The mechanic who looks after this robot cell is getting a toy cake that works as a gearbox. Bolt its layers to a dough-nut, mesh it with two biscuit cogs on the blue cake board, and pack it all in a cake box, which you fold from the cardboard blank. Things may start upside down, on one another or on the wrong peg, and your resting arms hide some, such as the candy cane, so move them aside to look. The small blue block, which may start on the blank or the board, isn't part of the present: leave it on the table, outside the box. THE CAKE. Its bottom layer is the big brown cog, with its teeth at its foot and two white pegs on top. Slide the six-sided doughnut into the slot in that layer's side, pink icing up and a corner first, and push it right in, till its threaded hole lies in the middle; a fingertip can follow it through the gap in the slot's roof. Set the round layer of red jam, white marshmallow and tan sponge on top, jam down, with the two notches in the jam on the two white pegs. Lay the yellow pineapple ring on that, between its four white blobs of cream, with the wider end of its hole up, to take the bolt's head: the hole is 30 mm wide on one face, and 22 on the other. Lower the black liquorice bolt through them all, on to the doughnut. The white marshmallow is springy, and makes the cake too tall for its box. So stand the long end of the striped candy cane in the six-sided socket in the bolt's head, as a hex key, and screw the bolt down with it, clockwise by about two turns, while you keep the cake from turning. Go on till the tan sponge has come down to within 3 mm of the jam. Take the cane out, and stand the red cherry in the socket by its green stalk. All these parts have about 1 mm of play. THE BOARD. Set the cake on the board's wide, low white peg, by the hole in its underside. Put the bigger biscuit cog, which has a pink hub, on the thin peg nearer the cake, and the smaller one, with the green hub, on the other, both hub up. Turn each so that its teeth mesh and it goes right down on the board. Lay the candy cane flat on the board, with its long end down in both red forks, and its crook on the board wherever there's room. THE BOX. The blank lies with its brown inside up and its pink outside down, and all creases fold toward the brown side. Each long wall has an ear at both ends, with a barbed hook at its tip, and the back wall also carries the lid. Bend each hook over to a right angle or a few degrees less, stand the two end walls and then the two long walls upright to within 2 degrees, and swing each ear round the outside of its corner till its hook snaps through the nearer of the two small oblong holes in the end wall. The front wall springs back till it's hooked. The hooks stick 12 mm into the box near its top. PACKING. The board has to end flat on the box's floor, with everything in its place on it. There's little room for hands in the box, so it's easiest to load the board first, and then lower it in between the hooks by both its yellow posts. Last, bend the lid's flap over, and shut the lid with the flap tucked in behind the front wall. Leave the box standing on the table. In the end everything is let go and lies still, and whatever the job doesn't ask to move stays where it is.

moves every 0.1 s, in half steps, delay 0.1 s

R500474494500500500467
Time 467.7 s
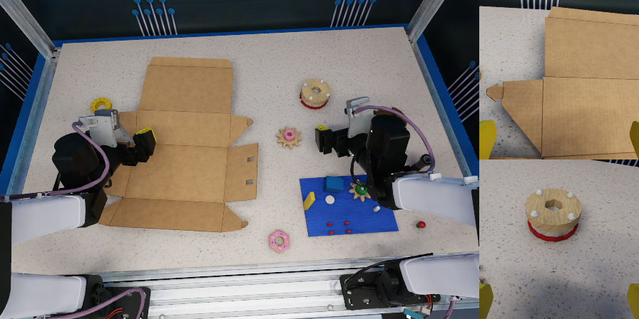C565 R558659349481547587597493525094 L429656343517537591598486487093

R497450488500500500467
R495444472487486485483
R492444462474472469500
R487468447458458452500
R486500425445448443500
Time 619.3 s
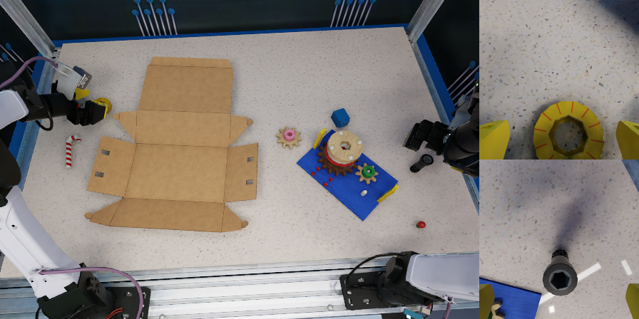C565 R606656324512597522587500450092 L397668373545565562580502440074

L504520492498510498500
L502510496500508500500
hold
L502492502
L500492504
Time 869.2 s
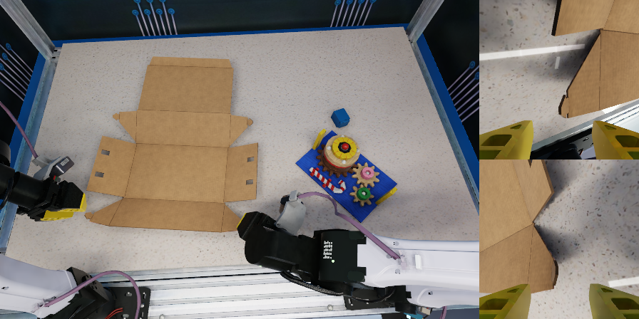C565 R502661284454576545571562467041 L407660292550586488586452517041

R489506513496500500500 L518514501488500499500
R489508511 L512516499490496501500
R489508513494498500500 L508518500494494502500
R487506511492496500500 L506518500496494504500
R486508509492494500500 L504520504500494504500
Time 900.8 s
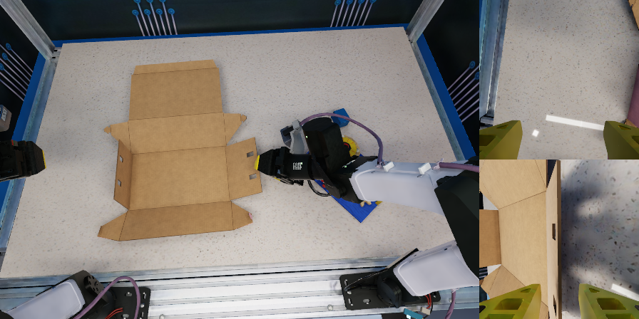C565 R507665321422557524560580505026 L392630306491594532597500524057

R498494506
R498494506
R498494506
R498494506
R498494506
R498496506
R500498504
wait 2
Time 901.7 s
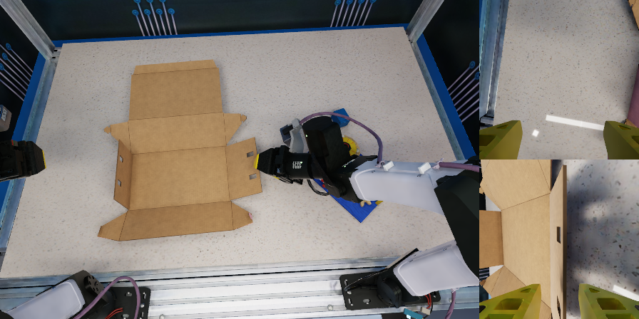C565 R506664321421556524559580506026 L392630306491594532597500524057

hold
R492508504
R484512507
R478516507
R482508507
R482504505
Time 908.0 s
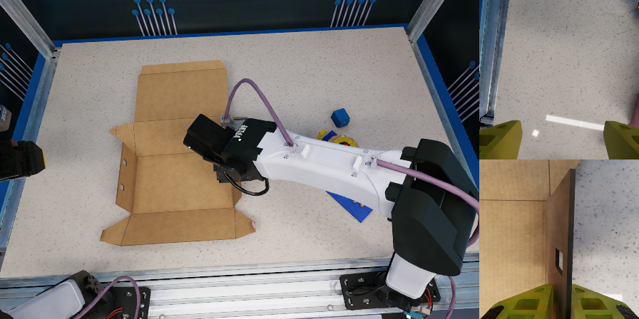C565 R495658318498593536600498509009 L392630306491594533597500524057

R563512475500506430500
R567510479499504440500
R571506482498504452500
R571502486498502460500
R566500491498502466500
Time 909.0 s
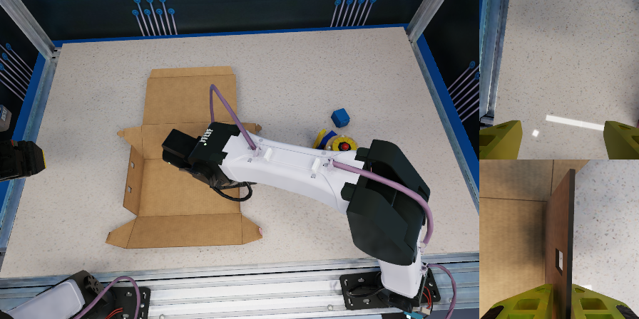C565 R496660315519591536597478506009 L392630306491594533597500524057

R552504495499500472500
R550504493499500472500
R550504493499500472500
R550504495499500472500
R550504495499500472500
R550504493499500472500
R550504493499500472500
R550504495499500472500
R550504493499500472500
R550504493499500472500
R550504495499502472500
R550504495499502472500
R550504493499500472500
R550504493499500474500
R550506495501500474500
R550506493501500474500
R548504494500502468500
R546504494500502464500
R546502494500500464500
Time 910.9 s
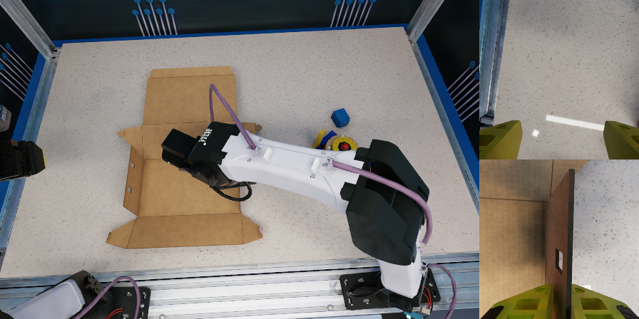C565 R496659316520591536597477506009 L392630306491594533597500524057

R548504492498500466500
R550502489498500470500
R550502491498500470500
R550504491498500470500
R548504492498500470500
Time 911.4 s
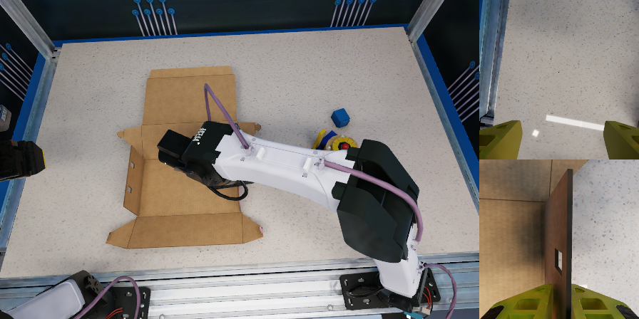C565 R495659316522591536596474506009 L392630306491594533597500524057

R548504492499500472500
R548504492499500472500
R550504491499500472500
R550504491499500472500
R548504492499500472500
R550504491499500472500
R550504491499500472500
R548504492499500472500
R550504491499500472500
R550504491499500472500
R548504492499500472500
R548504492499500472500
R550504491499500472500
R550504491499500472500
R550504491499500472500
R550504491499500472500
R550504491499500472500
R546504490499500474500
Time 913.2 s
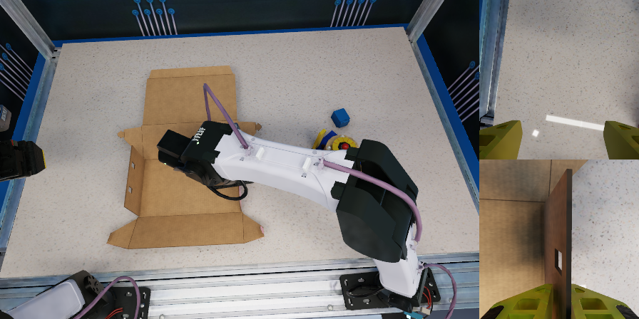C565 R496659316524590536596472505009 L392630306491594533597500524057

R540504490497500476500
R534504490497500482500
R528504491497500486500
R524502491497500488500
R526502491495500488500
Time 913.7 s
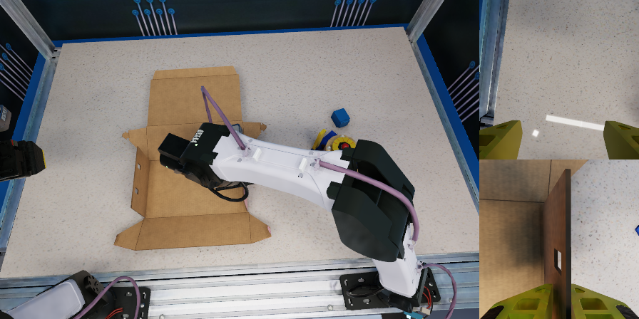C565 R498660316529588537594467505009 L392630306491594533597500524057

R524502491495500488500
R524502491495500488500
R524502491495500488536 L504480504500502500483
R524502491495500488536 L508458510500500500483
R511476487498500494520 L530476535499514486491
R499452486500500502500 L551512554492526468500
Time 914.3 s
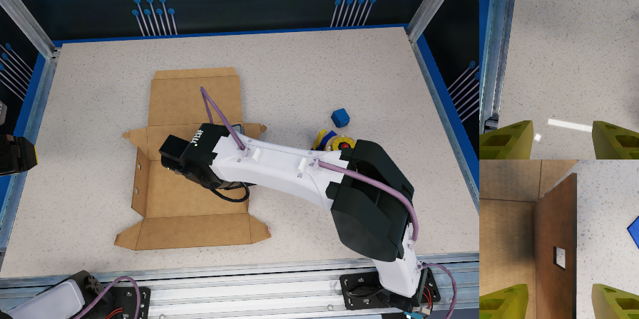C565 R501659315532587537593463506044 L392625308490593536597502523041

R487430487504500508500 L578566572484538453500
R478412491507502516500 L597590589483548445500
R486410507501502524500 L603592593489548444500
R499412518496502530500 L595586599497544446500
R522424547474500547500 L587582600503540448500
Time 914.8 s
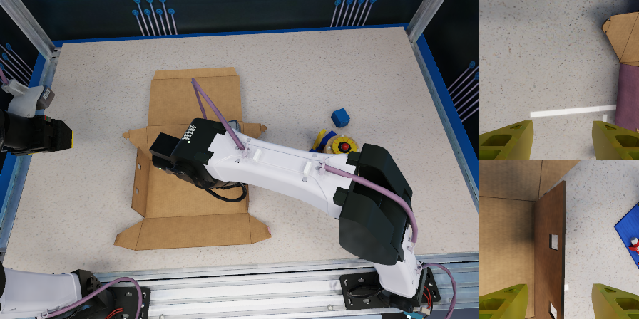C565 R499651314532587538592463508044 L404639323519595523598480502041

R538430574453498566500 L583582602507538448500
R545450600450492583500 L572568580508530456500
R535470606457482594500 L561552561508524466500
R513494595477464603500 L546530540509514476500
R495502596498452614500 L537518528509510482500
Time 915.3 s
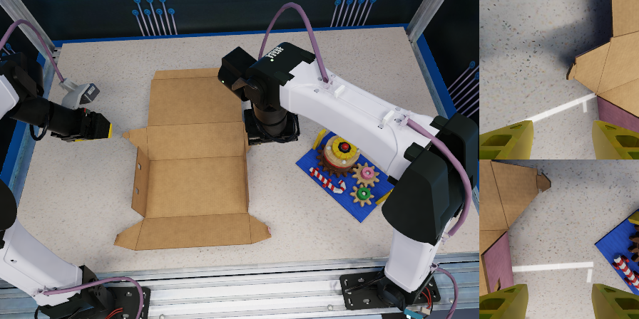C565 R516647331506599512600493506044 L415655338543589516590459486041

R481510591514454609500 L531518518505506484500
R467508598527458605500 L529522513501504486500
R446496579532466580500 L526524505497504486500
R435490559533474560500 L524522499495502486500
R434484543528480543500 L520518495495502486500
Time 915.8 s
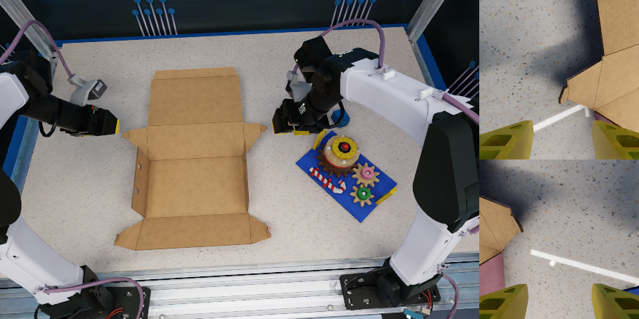C565 R523659342464593504592535518044 L418656342544588519589459481041

R442488535522486535500 L520518491493500484500
R447490531517490529500 L519518489493500484500
R447492525513490527500 L519518489493500484500
R453488520511492525500 L519518489493500484500
R457482520511492523500 L519518487491500484500
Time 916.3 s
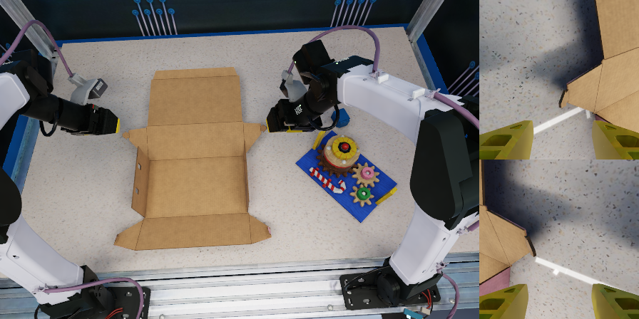C565 R520662345457590507589540523044 L418656342544587520589459480041

R463476518511494523500 L519518487491500484500
R463474518511494523500 L519518485491500484500
R463474518511494523500 L519518485491500484500
R465474518511494523500 L519518485491500484500
R465476516511494523500 L519518485491500486500
R465476516511494523500 L519518485491500486500
R465474516509494524500 L515516487491500486500
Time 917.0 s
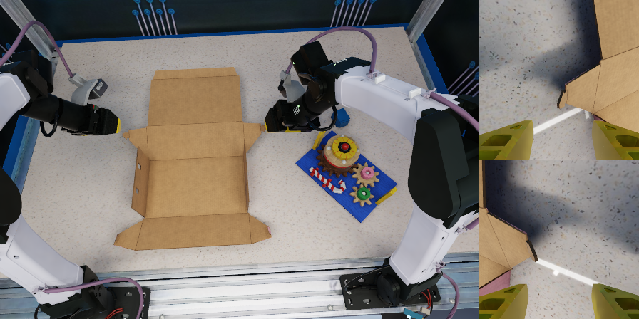C565 R519663345457590508588540524044 L418657342545587520589458480041

R465472518511494523500 L513516489493500488500
R465472518511494523500 L513516489491500488500
R465472518511494523500 L513514489494500490500
R465472518511494523500 L513514489494500490500
R465472518511494523500 L513514489494500490500
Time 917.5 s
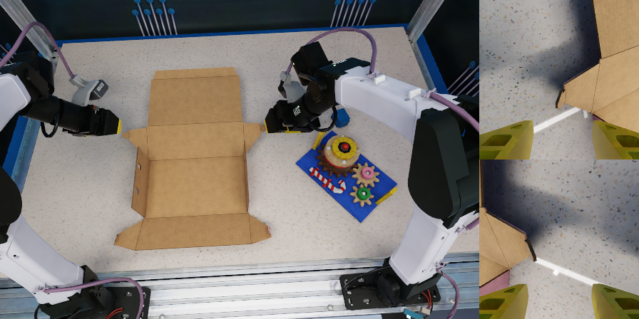C565 R519663345457590508588541524044 L419657342546587520588458481041

R467474516509494522500 L511514489494500490500
R475478511507496518500 L511514489494500490500
R480482509507496512500 L510512492494500490500
R486484507505496510500 L510510494494500492500
R488486507504498508500 L508510494494500492500
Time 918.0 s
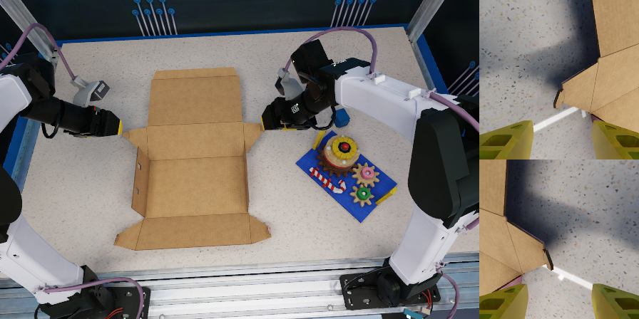C565 R516661346451587509585545526044 L419657341547586519588456481041

R488486505504498508500 L508508496496500494500
R488486507504498508500 L508506496496500494500
R488486507504498508500 L506506496498500494500
R488486507504498508500 L508506496498500494500
R488486507504498508500 L508506496498500494500
R490486506504498508500 L508506494496500494500
R492488504504498506500 L508506494496500494500
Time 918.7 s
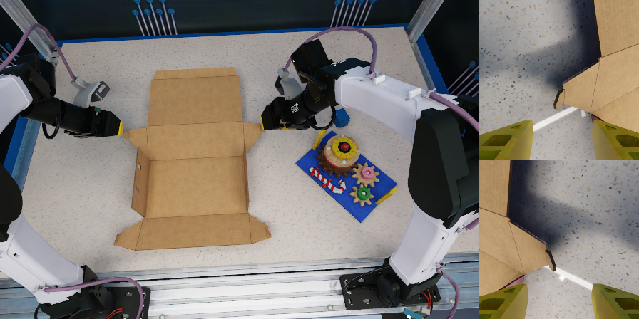C565 R516661346450586509585546527044 L419658341547586519588456481041

R494490504 L508506494496500494500
R496492502 L508506496496500494500
R492486504504498504500 L508506496496500494500
R490482505506498506500 L508504496496500494500
R490482505506498506500 L508506496498500494500
R492484504506498506500 L506506496498500494500
R496490502502498502500 L508506496498500494500
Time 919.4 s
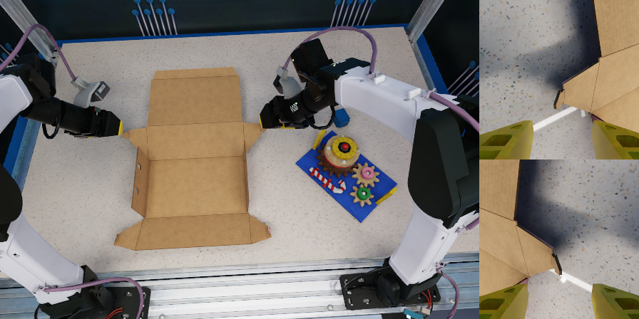C565 R515660347448585510583548528044 L419658341547586519588456481041

R502496500500500500500 L508506496496500494500
R502496500 L508506494496500494500
R502494500 L508506494496500494500
R502494500 L508506496496500494500
R502494500 L508506496496500494500
R502494500 L508506496496500494500
R502496498 L508506496496500494500
R502494500 L508506496498500494500
R502494500 L506504496498500494500
R502496500 L504502496
R502496498 L504504496
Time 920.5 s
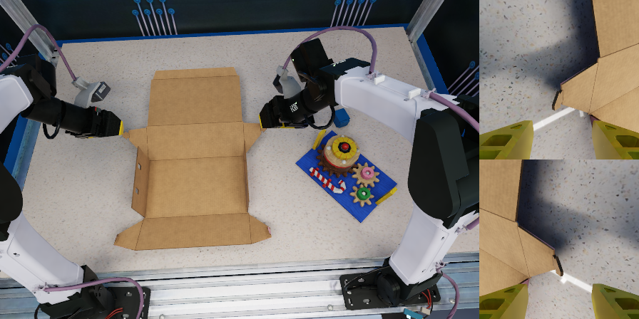C565 R514660347448585510583548528044 L420658341548585519587455481041

R502494498 L502504496
R502496498 L502504496
R502496500 L502504496
R502496500 L502504496
R502494500 L502504496
R502494500 L502504496
R502496500 L502502496
R502496500 L500502496
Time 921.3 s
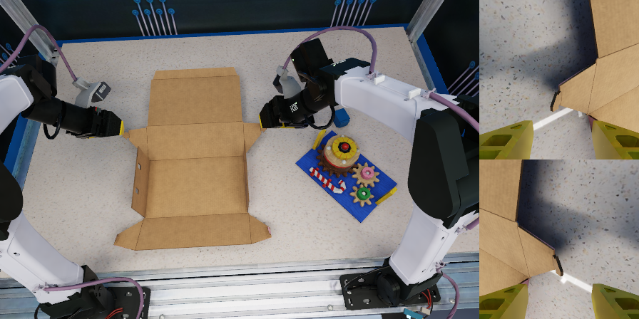C565 R514660347448585510583548528044 L420658341549585518587454481041

R502496500
R502496500
R502494500
R502496500
R502496498
R502496498
R502496500
R492502500498500496495 L504510504
R482508499498502494495 L506516508496502500500
R476512501496502492500 L507520512
R482514503496502492500 L505514514
R492520508496504492500 L507504516
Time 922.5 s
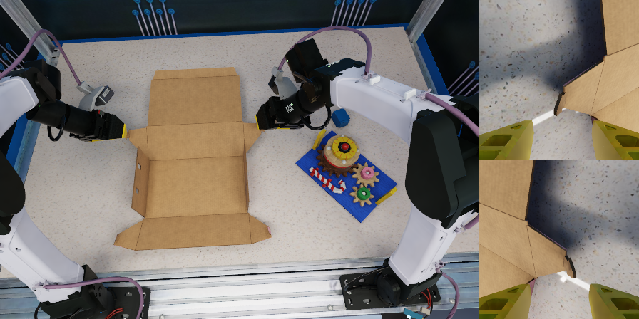C565 R511660346448585509583548530040 L421662341551585515586452483041

R500522508498506492500 L505500518506502504500
R498522508498506492500 L507502518506500504500
R495524510500506492500 L507508518506500502500
R493526510500506494500 L507510516
R495522512502506494500 L505510514
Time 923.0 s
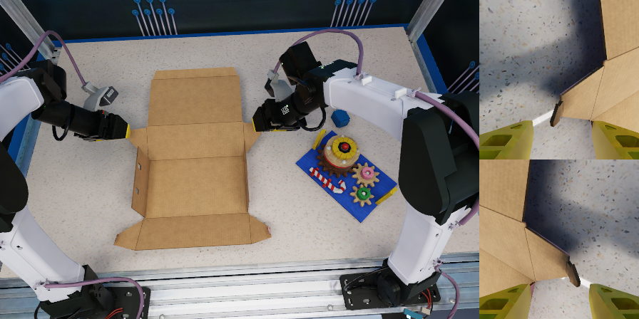C565 R510663346449586507583547528040 L422663342551585515586452481041

R497516516502506496500 L505506512
R499512516504506496500 L503502512
R499512516504504496500 L503500510
R499510516504504496500 L503500510
R499510514504504496500 L503500510
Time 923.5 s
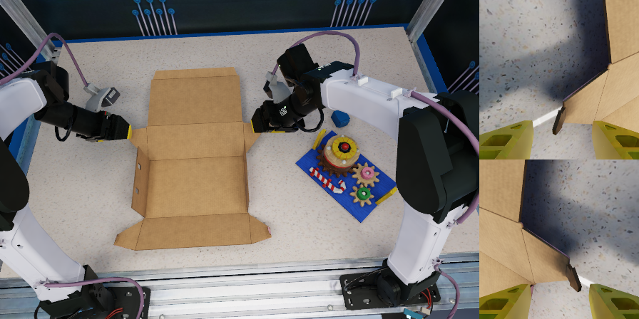C565 R510664346450586506584547528040 L423665342551585515586452481041

R499510514504504496500 L503498510
R499510514504504496500 L502498508
R499510514504504496500 L500498508
R499510514504504496500 L502500508
R499508514 L502498508
R499504512 L500498508
R499498510 L501498510
R498494508 L503498510
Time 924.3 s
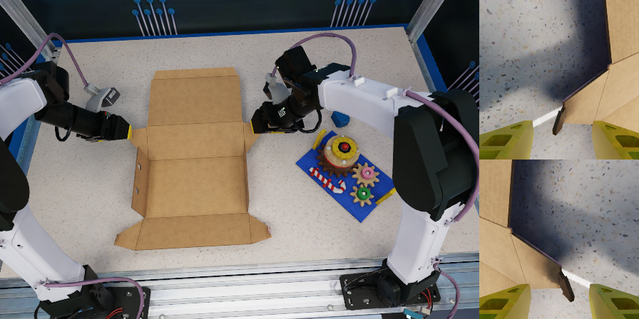C565 R510666346451587507585545527040 L423665342551585515586452481041

R498494508 L503498510
R498494506 L500498508
R496494506 L503498510
R498494506 L501498510
R498494506 L501498510
R498494506 L502498508
R498494506 L503498510
R498494506 L503498510
R498494506 L501498510
R498496504 L501498510
L502498508
L503498510
L501498510
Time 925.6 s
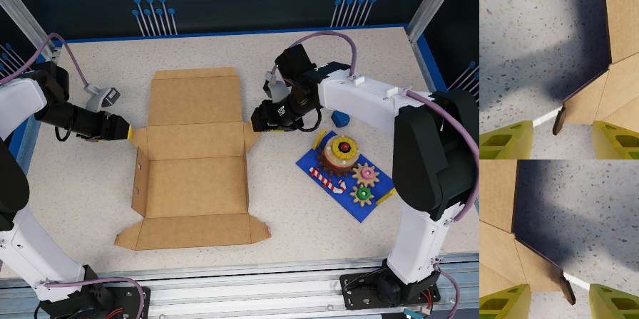C565 R510665347451587509585545527040 L423665342551585515586452481041

L501498510
L503498510
L502498508
L501498510
L501498510
L503498510
L503498510
L501498510
L500498508
L500498508
L501498510
L503498510
L501498510
L502498508
L501498510
L501498510
L501498510
L502498508
L503498510
L502498508
L500498508
L500498508
L500498506
L500498506
L500498508
L500498508
L500498508
L500498508
L500498506
L500498506
L500498504
L500498504
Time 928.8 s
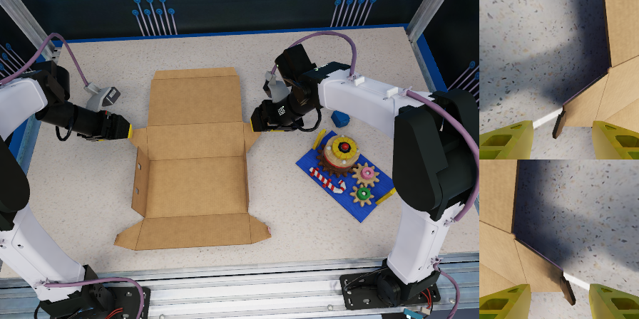C565 R510665348451587509585545527040 L423665343551585516586452481041

L500498504
R500500500500500500460 L500498504502500502460
R500500500500500500460 L500498504502500502460
R500500500500500500483 L500498504502500502483
hold
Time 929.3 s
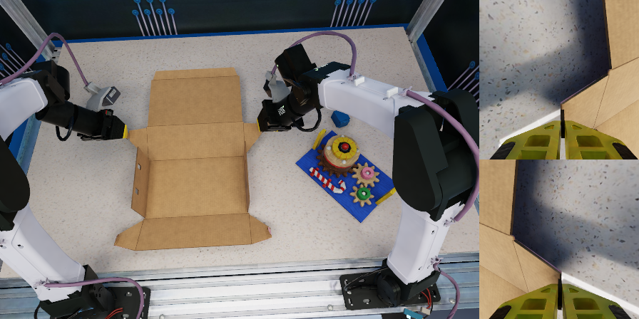C565 R510665348452587509586545526003 L423665343551585516586452482002

hold
hold
R506502496499506482498 L494500502499490518499
R512504493500514464498 L490500505498480536499
R522504491499522448498 L484498503497474552499
R529506486501524440498 L476486499499470560499
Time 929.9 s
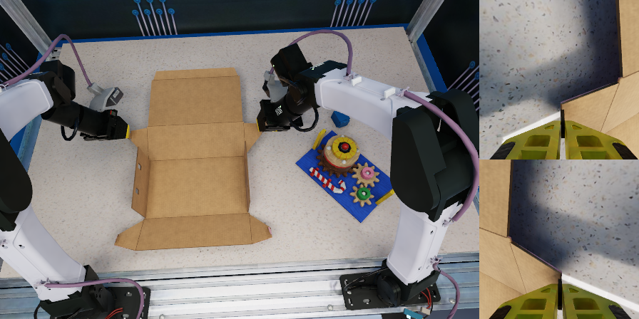C565 R510665348459591511590538523003 L423667344543589517590459485002

R529504488501524438498 L474480491497470560499
R527500489501522440498 L473478487497470560499
R527498489503520440498 L471478485497470558499
R529494488503520440498 L473476481495472558499
R531492488503518438498 L473474483497472558499
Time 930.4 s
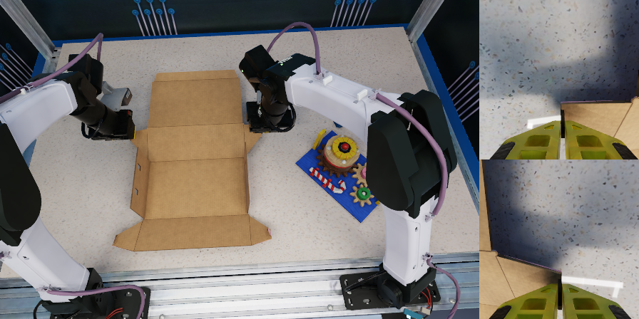C565 R510665347487598514599512511003 L424667344515597517599485499002

R531490488503518436498 L471472483497472558499
R514494495505520448498 L484470491501474550499
R494496502508522458498 L496470498502476544499
R496494500507516472498 L498472502502484530499
R502496494503510484498 L496476504501490520499
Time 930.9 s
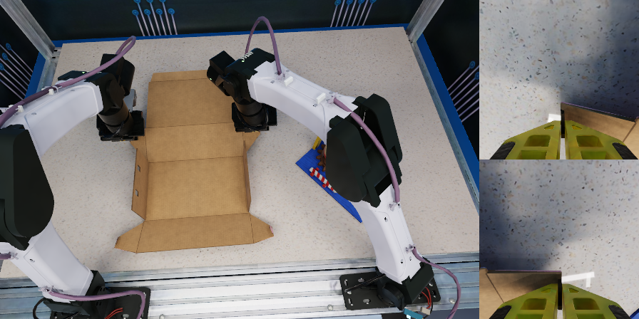C565 R508665349520596517598480498003 L424666343482597516598516515002

R505494488502506492498 L498486502501496510499
R501492488502504496498 L498488500500496506499
R499494490 L498488500
R499494490 L498488500
R499494490 L498488500
R499494490 L498488502
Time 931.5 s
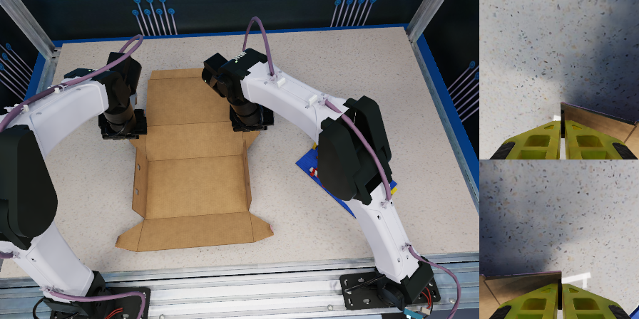C565 R508666349523596518597477496003 L424665343477596516596520517002

R499494490 L498488502
R500494492 L498490502
R500494494 L498492502
R502494496 L498492502
R502494498 L500494502
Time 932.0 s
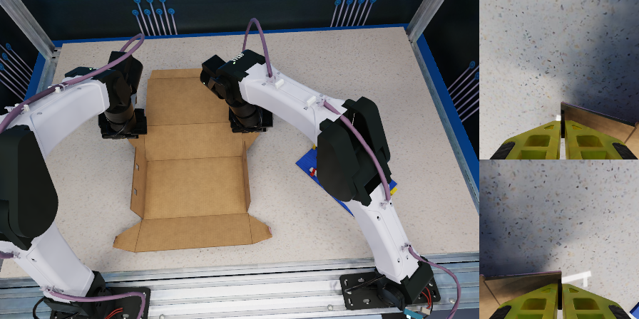C565 R508665348524595518597476494003 L424664343475596516596522517002

R502494498 L500496502
R502494498 L500496502
R502494498 L500496502
R502494498 L500496502
R502494498 L500496502
R502494500 L500496502
R502494500
R502496500 L500498504
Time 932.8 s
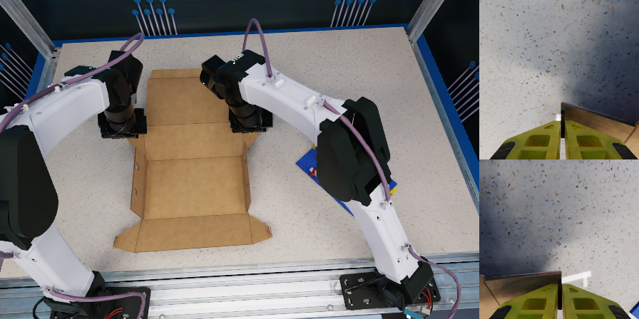C565 R508665348525595518597476494003 L424664343475596516596522517002

R502496500
R502496500 L500498504
R502496498 L500500504
R502496498 L498500504
R502496500 L498512504
R502496500 L500526504
R502496498 L500526504
R502496500 L498524502
R500496500 L498520500
R500496500 L498516500
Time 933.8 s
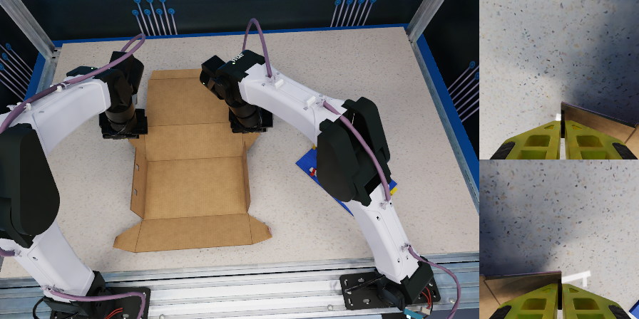C565 R508665348525595518597476494003 L424665343475596515596522517002

R500496500 L498516500
R500496500 L498516500
R500496500 L498516500
R500496500 L498516500
R500496500 L498516500
R500496502 L498512500
R500496502 L498506502
R502496502
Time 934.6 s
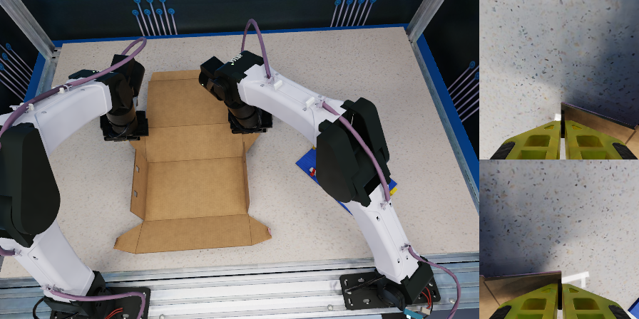C565 R508665347526595518597475494003 L424667342475596515596522519002

R502496502
R500496502
R500496502498500502540 L500502502500502500540
R500496502498500502540 L500500502500502500540
R494472502498500502538 L504472496500502502530
R494450504498502502513 L507444488498504502506
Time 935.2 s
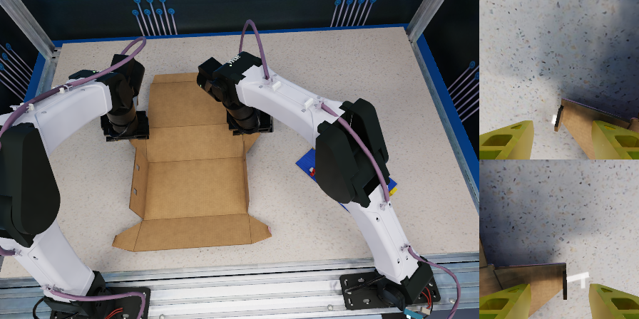C565 R506665347525595519597475495043 L425667343476596516596521520042

R493452512487500525507 L509400484
R501478514472498543500 L509358484
R503504518459494562500 L516356463496526500500
R500496538458492578500 L525374437490550499500
R489486553473486592500 L537410404482578497500
